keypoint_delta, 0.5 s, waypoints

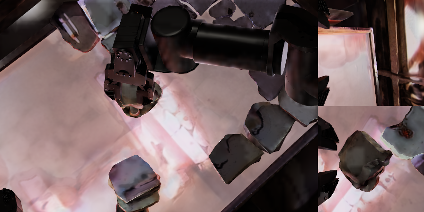R -71 1082 359, -6 98 -18, 98 2 -20, 38. L -378 1008 110, -43 57 70, 85 -1 53, 82. Camera 1157, 0 95 30, 100 0 0

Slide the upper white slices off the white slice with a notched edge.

R462501489482492551430497489
